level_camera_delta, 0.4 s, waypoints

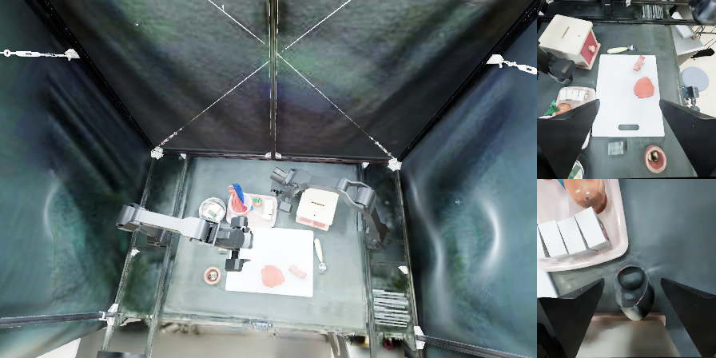R 60 1207 438, -16 98 5, 31 0 95, 81. L -87 1021 181, 57 82 -4, -7 0 -100, 85. Camera 1245, -2 92 40, 100 2 0

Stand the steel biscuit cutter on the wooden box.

R500502499500500500442 L500500500500500500501
